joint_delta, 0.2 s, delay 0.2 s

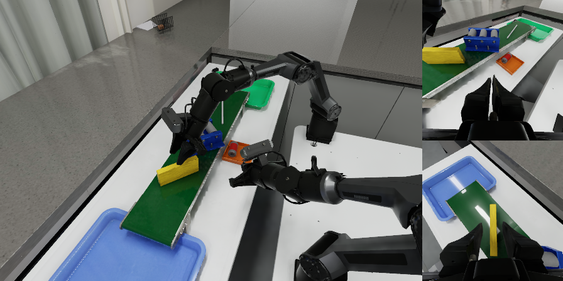R joints 46 127 -120 1 51 -2, 402 133 166, 38 43 -82, 74 -67 0, 39. L joints -36 62 -17 49 -13 -43, 212 96 138, 57 -60 -56, -73 -69 -1, 0. Camera 152 588 683, 23 -70 -67, -95 -31 0

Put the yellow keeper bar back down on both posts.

R501504544500448503501
